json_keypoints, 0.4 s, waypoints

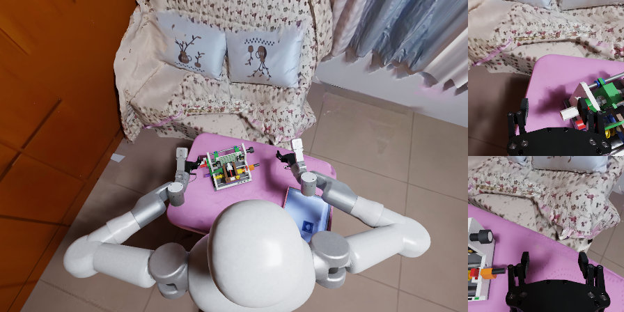R 467 -236 227, 82 10 -57, 13 -99 1, 69. L 468 230 219, 81 -11 -57, -14 -99 -1, 69. Camera 46 33 1262, 37 -1 -93, -7 -100 -2
{"right": {"points": [369.2, -247.6, 295.2, 461.3, -191.5, 226.3, 472.9, -279.8, 227.4]}, "left": {"points": [370.9, 243.4, 287.8, 462.3, 186.4, 218.7, 474.6, 274.3, 219.4]}}

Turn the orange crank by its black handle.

{"done": true}
